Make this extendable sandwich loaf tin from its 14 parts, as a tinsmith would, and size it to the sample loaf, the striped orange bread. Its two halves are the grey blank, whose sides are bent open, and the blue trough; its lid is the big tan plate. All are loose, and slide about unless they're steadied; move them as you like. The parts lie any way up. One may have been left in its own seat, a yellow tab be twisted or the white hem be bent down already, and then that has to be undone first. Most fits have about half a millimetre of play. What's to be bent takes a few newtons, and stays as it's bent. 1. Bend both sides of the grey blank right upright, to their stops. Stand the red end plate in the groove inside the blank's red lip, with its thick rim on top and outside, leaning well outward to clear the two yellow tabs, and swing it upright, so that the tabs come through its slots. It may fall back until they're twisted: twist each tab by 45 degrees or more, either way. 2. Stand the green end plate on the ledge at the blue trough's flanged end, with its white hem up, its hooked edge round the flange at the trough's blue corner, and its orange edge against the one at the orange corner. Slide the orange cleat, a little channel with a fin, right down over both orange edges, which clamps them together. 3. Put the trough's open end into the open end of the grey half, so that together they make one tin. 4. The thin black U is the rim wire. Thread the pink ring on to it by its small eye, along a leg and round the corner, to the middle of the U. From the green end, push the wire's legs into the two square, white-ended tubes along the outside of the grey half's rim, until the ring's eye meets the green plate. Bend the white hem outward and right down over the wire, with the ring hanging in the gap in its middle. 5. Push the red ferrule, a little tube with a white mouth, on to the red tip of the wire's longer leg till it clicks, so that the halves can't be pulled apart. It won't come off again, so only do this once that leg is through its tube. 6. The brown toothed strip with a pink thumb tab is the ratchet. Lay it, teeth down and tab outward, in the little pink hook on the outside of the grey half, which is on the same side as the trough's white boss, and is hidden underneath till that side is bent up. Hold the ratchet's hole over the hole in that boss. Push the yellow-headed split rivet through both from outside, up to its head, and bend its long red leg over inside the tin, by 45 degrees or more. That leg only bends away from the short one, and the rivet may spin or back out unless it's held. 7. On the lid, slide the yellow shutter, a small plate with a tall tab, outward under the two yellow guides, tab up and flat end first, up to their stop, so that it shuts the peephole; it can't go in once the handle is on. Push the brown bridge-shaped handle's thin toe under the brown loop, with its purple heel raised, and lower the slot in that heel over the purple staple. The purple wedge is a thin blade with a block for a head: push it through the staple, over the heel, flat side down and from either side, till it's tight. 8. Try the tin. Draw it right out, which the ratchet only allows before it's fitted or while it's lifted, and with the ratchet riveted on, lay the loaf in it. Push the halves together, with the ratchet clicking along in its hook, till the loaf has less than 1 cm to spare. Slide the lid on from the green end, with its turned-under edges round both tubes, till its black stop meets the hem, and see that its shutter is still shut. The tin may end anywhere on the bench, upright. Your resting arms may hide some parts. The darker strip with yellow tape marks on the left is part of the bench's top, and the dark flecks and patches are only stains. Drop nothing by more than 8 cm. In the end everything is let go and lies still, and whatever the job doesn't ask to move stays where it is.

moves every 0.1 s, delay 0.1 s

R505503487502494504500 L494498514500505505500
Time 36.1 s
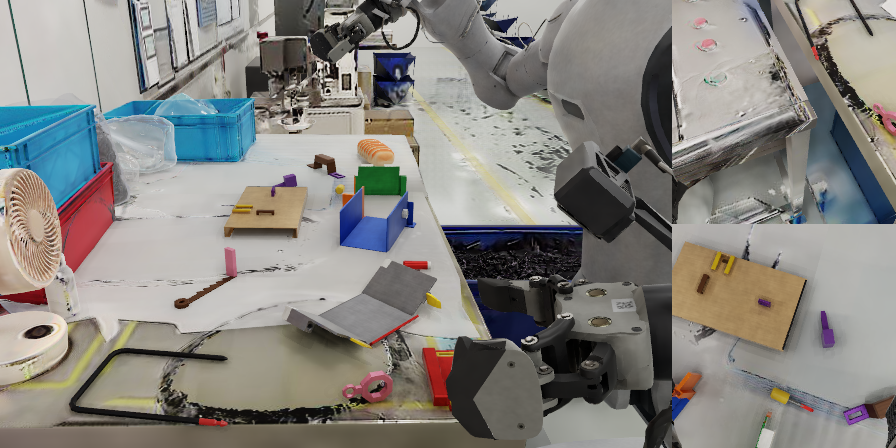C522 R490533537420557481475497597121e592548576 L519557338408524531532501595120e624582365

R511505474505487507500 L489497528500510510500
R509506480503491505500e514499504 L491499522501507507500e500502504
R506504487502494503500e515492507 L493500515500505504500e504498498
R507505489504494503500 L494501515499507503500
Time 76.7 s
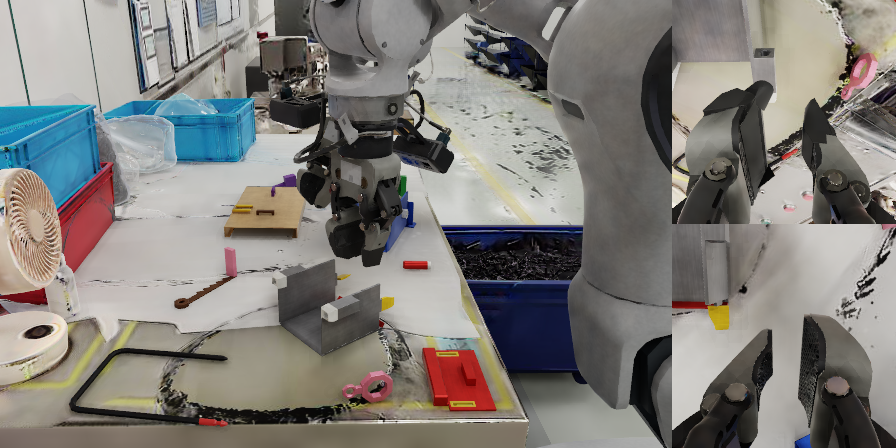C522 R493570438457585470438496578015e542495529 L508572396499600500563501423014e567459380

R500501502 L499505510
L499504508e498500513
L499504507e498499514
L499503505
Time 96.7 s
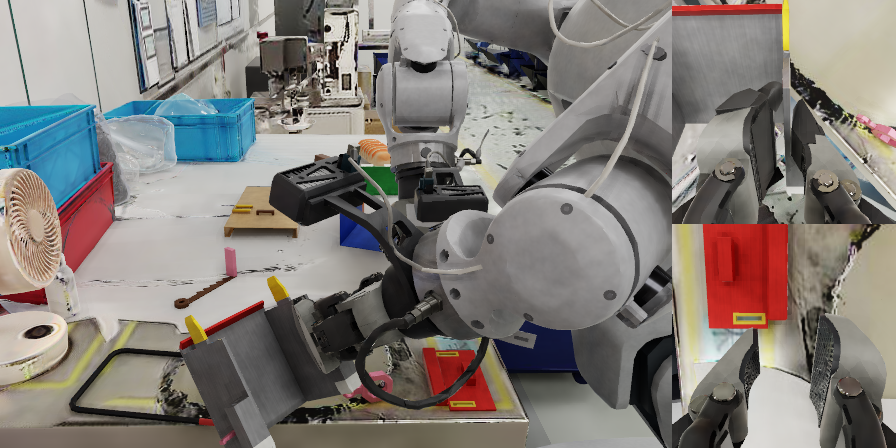C522 R525584393497584446400497501029e537506500 L494570357436559550563501578003e589477334

R504500491501499500500 L497501493
R503501493 L497501494500498500498
R503501493 L497501494500497500498
R503501493500500499500 L497501494
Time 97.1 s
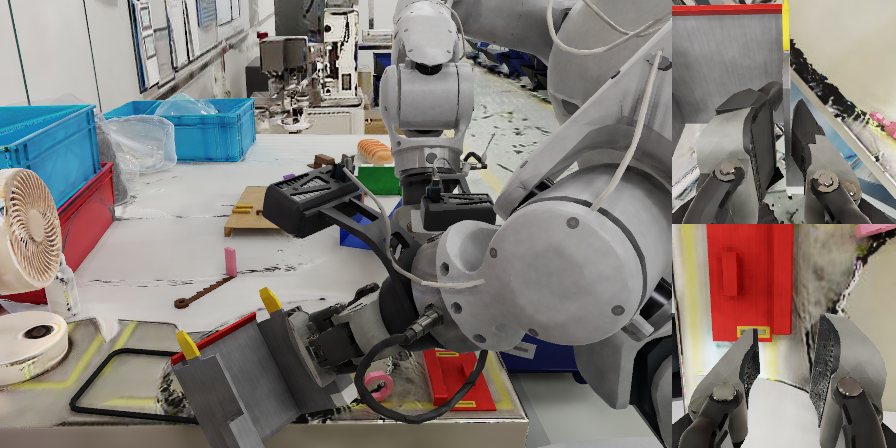C522 R526585391498585447400497500029e538507496 L493571354435559548560501580003e588478334

R502500493501500499500 L498501495501498500498
R501499495 L498500497
R501499497e499507501
Re498507503
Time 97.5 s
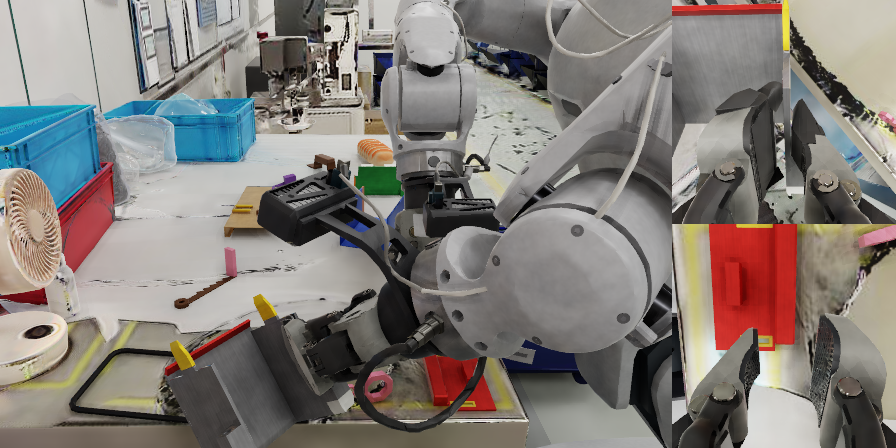C522 R527585389498586449400497499029e538508494 L492572353434559547559501581003e588478333

hold
hold
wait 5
R500510495
R500519490
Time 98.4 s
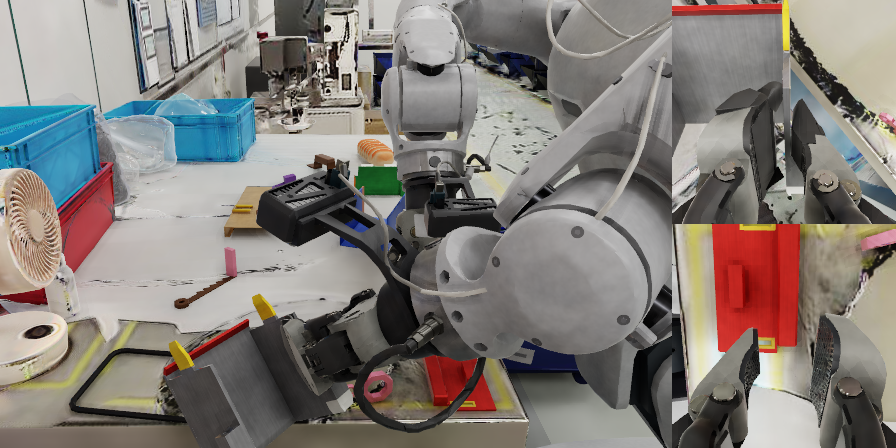C522 R526585388498585448400498500029e538510494 L492571353434558547559500581003e588478333

R503522490
R504517493
R503513494e500515495
R502512494e500516496
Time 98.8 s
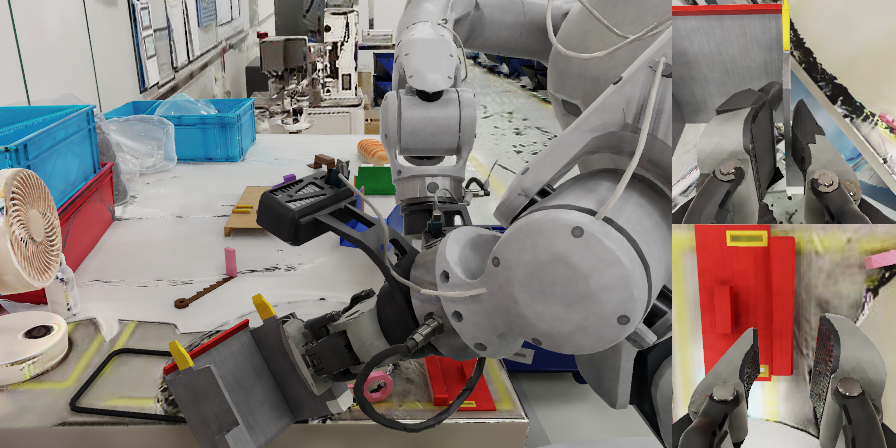C522 R526592385497585448400497500029e538514490 L492571353434558547559500581003e588478333

R504510494
R503508495
R503506496
R502506497
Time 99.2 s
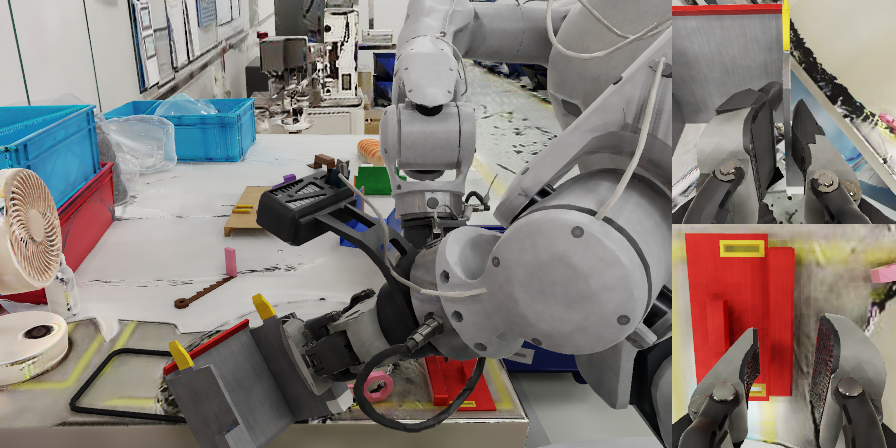C522 R526595383498585448400498500029e538518489 L492571353434558547559500581003e588478333

R502506497
R502506497e500511499
R503506497e500512499
R504503497499499500471
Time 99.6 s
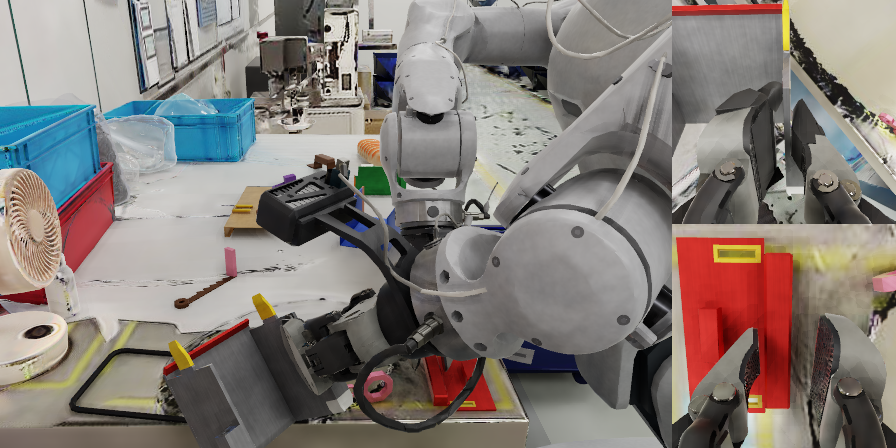C522 R527597382498585448400498500029e538521488 L492571353434558547559500581003e588478333

R501502499500499500471
R501501500500500500483
R501501500500500500486
R502500500500499500486
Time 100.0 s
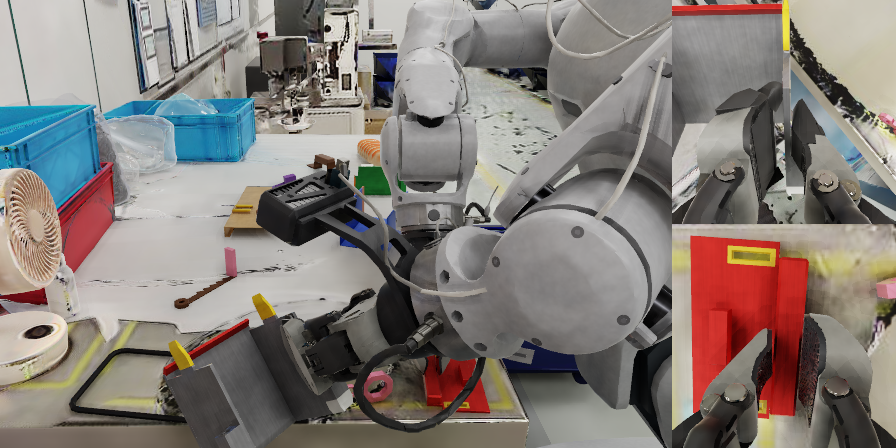C522 R526598382498585448400497500015e538522488 L492571353434558547559500581003e588478333

R502500500500499500486
hold
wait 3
R499486502499500501490
R499471503498500501490
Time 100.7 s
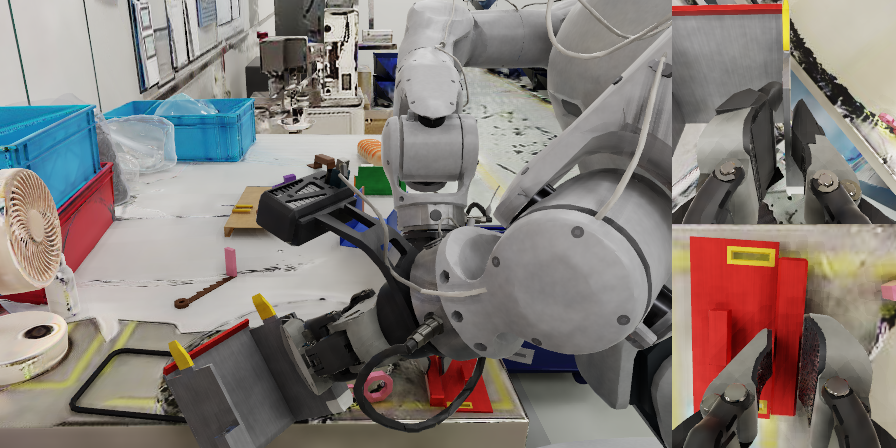C522 R527597382498585448400497498015e538521489 L492571353434558547559500581003e588478333

R497474501
R493479507493499503490
R492480514489498505490e490500537
R487478522485499507490e489503551
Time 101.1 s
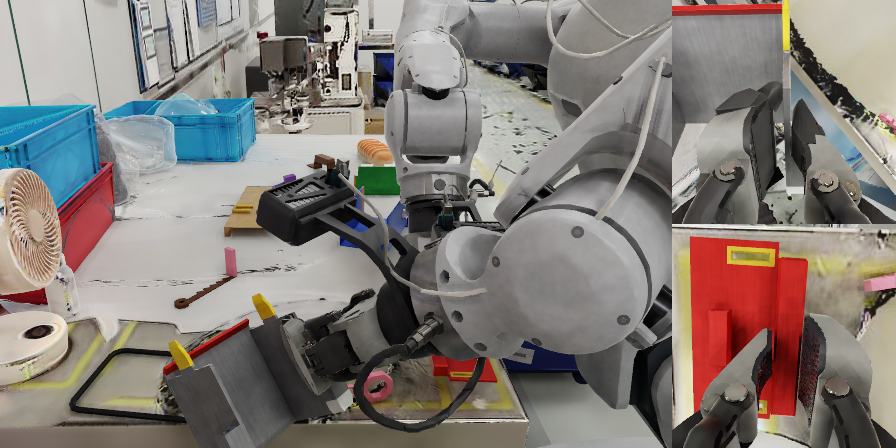C522 R526587385495580440400492496015e536518498 L492571353434558547559500581003e588478333

R488480524482498507490
R489483528483497506490 L503490507500504500498
R487485529483497505490 L507480513500508500498
R487484529483496505490 L511480522499513501498
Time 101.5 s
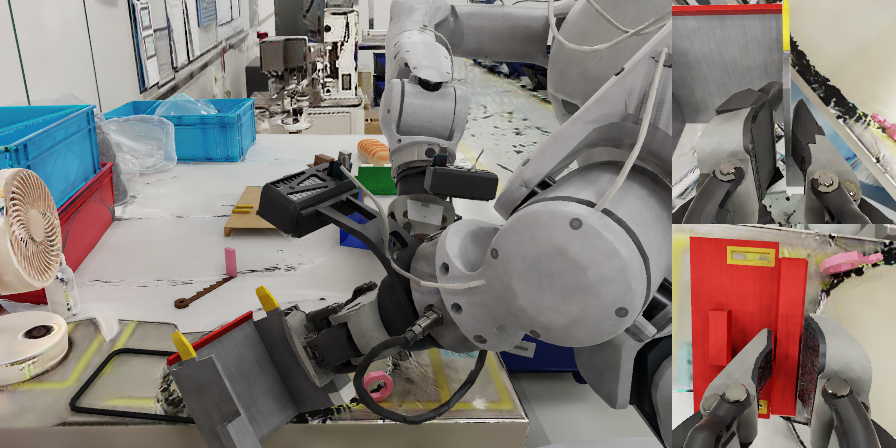C522 R522579394491561421402480495015e535520517 L494567356437558552563500578003e589477334

R487485529483495504490 L514487528499516501498
R487485528483494504490e509517545 L516494532500518500498
R486486529483494503490e511519540 L515497532500519500498
R487484528483494502490 L515502531500518500498
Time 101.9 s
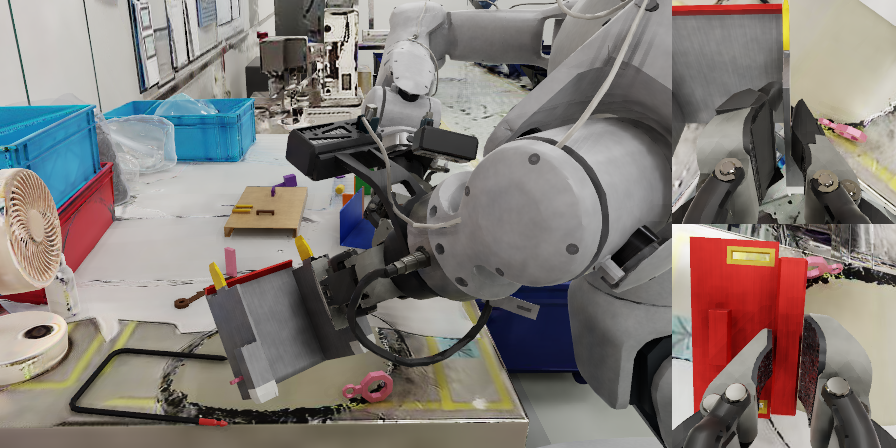C522 R519572405497539408405471491015e538524534 L501564368452558566581500559003e590476334

R486483527484493502490 L515505531500518500498
R485484527484492502490 L516508532500518500498
R484485527485491503490 L516508532500518500498
R484485527486490502490 L517509532500518499498
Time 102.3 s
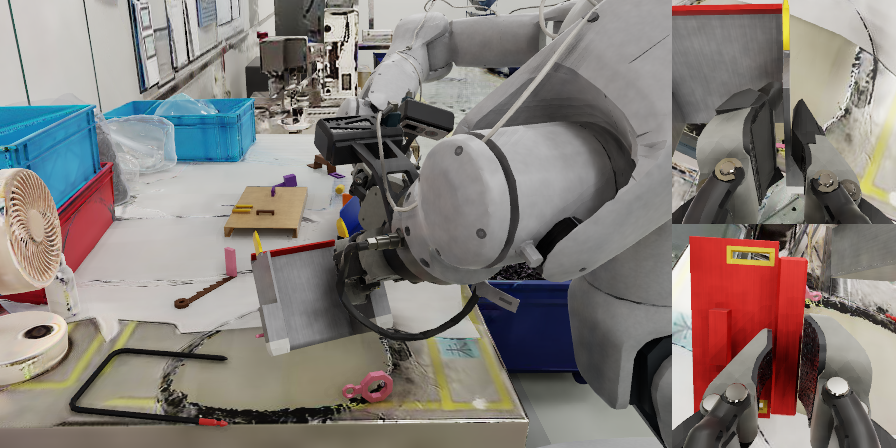C522 R516565415510517402408464484015e542529542 L508566380470558576593501536003e587480333

R484483526486489502490 L516510532500518500498
R484484526486489503490e501513498 L516514532500518500498
R485485525487489503490e499512493 L517516531500518499498e472504511
R489491514493494501490 L511511520500511499498e477497513
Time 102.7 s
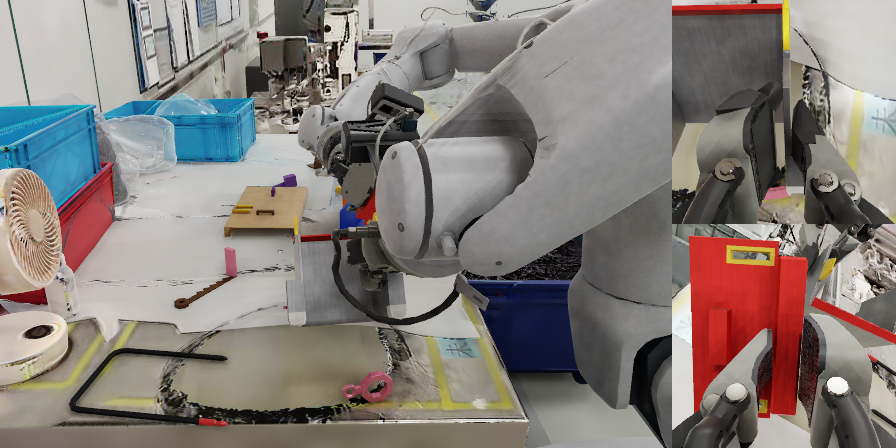C522 R512559427528498404414456476015e543532543 L515570392490557581599501511003e580483334

R490491512494493501490 L510515518499511499498
R493485517490488502490 L513521522499514500498
R490489513493492502490 L511518519500511499498
R494497504489499520490 L508520514500508499498
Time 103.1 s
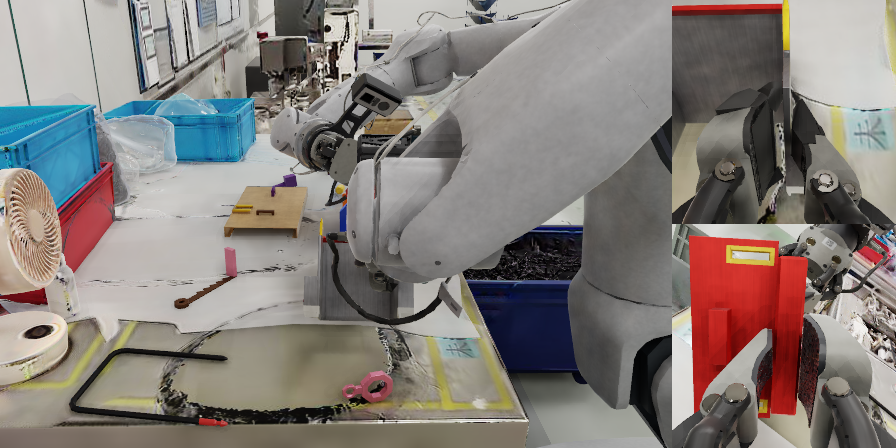C522 R509555433539490409418451471015e541534539 L519576400503558582600500496003e571485339

R499500499481503538490 L507527512500508500498e476510512
R500499499478504544490 L507520508500505499498e482505511
R500498500478504544490 L504509502
R499497501478503543490 L501502500
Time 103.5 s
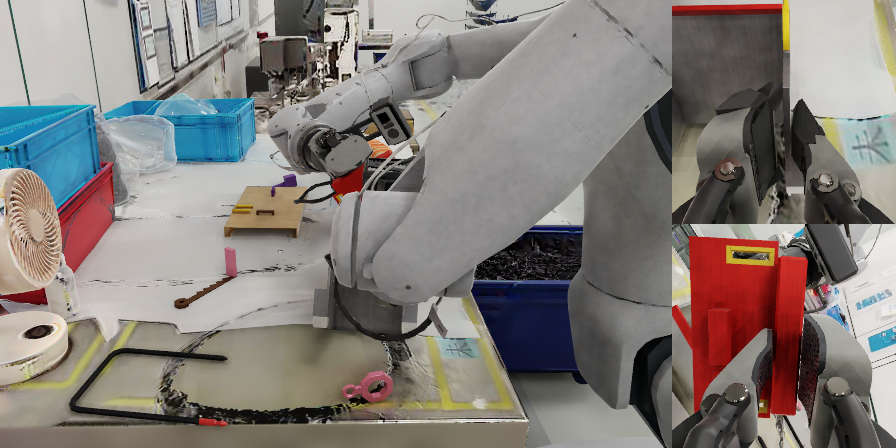C522 R509555432541490410464407494015e541536538 L521582402509558581599500489003e565487342

R499498501479503543490
R504500488488503525490e501511496
R509500477496501506490e500510492
R511499476 Le495495507
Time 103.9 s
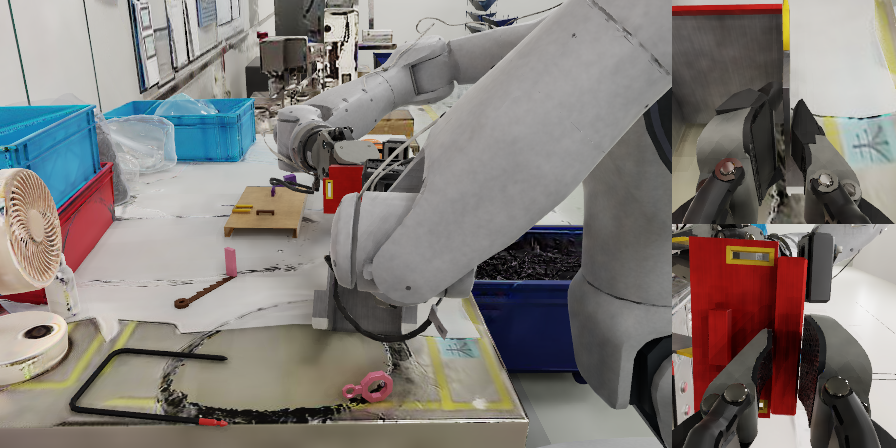C522 R511556429542491410502401511015e542539537 L521582402509558581599500489003e565487342

R507504482 Le495495508
R503509488
R501510492
R500509494
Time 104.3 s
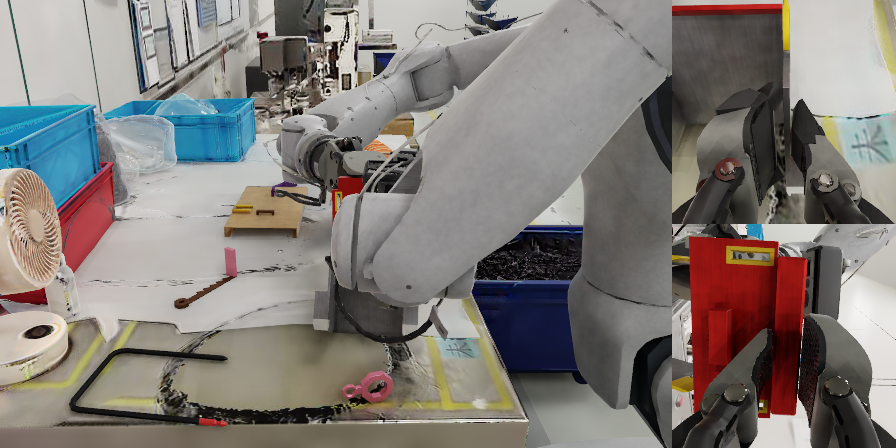C522 R513558423543491410502401511015e541541533 L521583403509558581599500489003e564486344

R499508495
R499507496
R500506496 Le496496507
R500506497 Le496496507
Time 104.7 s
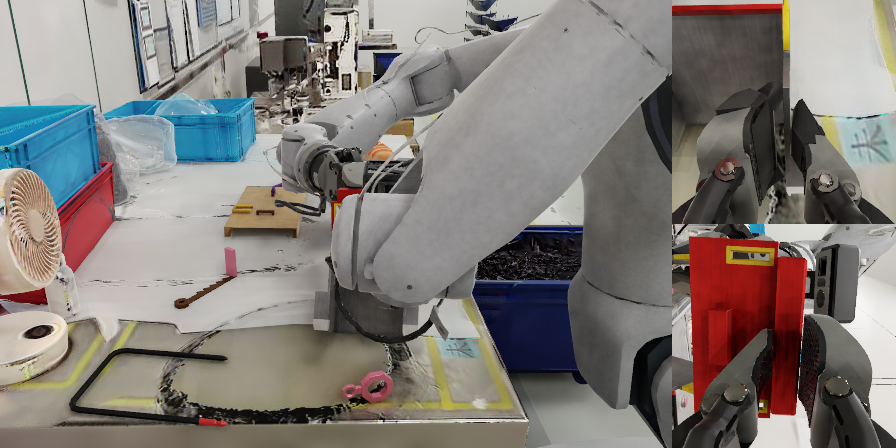C522 R512561422543491410502401511015e541543531 L521583403509558581599500489003e564486344

R500506497
R500506497
R500504498
R500502499
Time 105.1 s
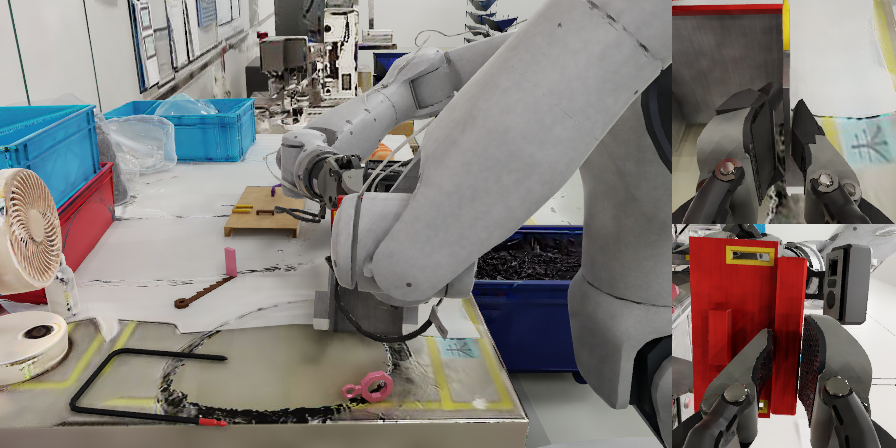C522 R512563421543491410502401511015e541544530 L521583403509558581599500489003e563485345

hold
hold
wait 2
R500500500501501501490
R500499499502501502490
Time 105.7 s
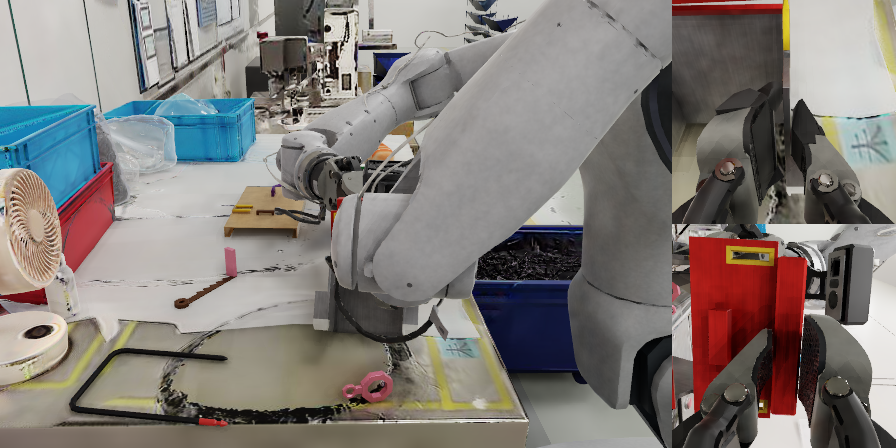C522 R513563420542491410502401511015e541544530 L521583403509558581599500489003e563485345

R500501500
R498504500
R499507500
R500507499
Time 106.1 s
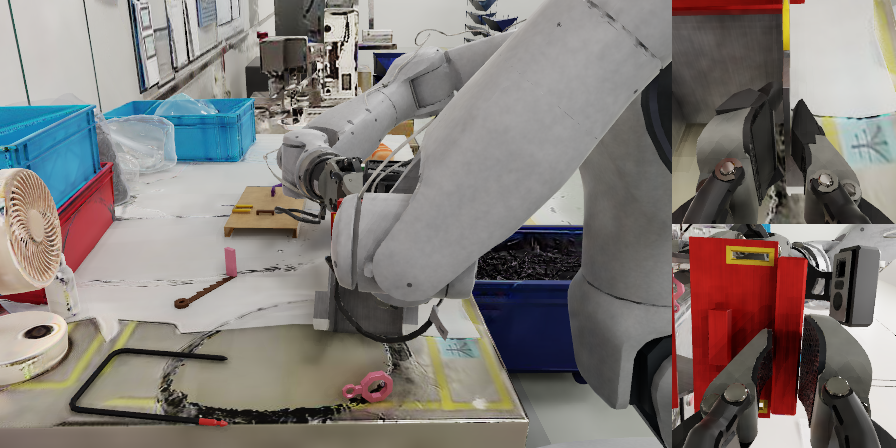C522 R512564421542493410504401510015e541543530 L521583403509558581599500489003e563485345

R501506499
R500505498503500500490
R500504498505500500490
R499501497506501500490
